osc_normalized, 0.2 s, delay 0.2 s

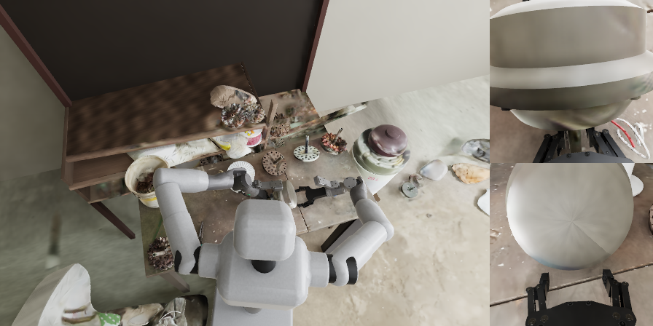R 412 -186 25, -12 90 -42, 99 14 0, 71. L 385 -38 33, 8 -53 -85, -99 -14 0, 26. Camera -192 46 1324, 52 3 -85, 7 -100 1

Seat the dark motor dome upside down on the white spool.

[-0.002, 0.030, -0.006, -0.004, 0.001, -0.003, -0.99, 0.002, -0.011, 0.003, 0.037, 0.003, 0.001, 0.43]
